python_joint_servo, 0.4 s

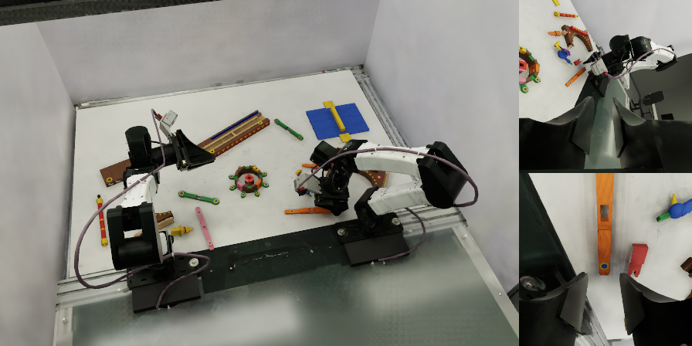R joints 39 54 25 -52 -8 -40, 93 -229 34, 4 20 -98, 98 -18 0, 41. L joints -3 57 28 16 76 -48, 195 126 244, 20 -98 -6, -46 -15 88, 24. Camera -595 162 1148, 61 -14 -78, -22 -98 0
right.servo_j([0.689, 0.940, 0.440, -0.905, -0.138, -0.696])
right.gripper.move(0.041)
left.servo_j([-0.052, 0.994, 0.487, 0.274, 1.320, -0.843])
left.gripper.move(0.024)

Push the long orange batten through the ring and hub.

right.servo_j([0.700, 0.961, 0.396, -0.828, -0.133, -0.675])
right.gripper.move(0.037)
left.gripper.move(0.023)
